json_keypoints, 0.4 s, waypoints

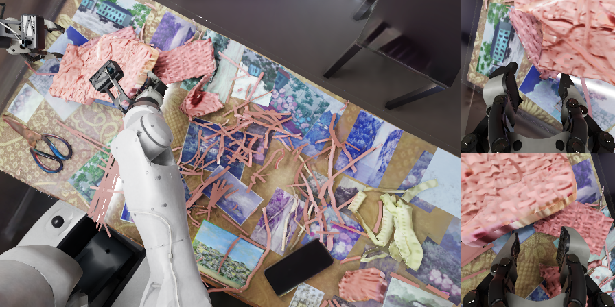R 540 83 87, 43 52 -74, 90 -29 32, 51. L 494 323 93, 52 -44 -73, -83 -47 -31, 50. Camera 493 -207 879, 4 3 -100, 59 -81 0
{"right": {"points": [489.0, 21.0, 175.8, 508.2, 93.1, 75.3, 572.0, 72.6, 97.7]}, "left": {"points": [430.8, 375.6, 180.8, 464.5, 306.7, 82.1, 522.5, 339.8, 103.7]}}

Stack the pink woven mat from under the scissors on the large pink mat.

{"right": {"points": [492.6, 81.2, 169.8, 513.5, 154.4, 70.4, 577.7, 131.2, 92.6]}, "left": {"points": [438.6, 420.0, 170.3, 470.3, 349.3, 72.2, 529.5, 381.1, 93.7]}}
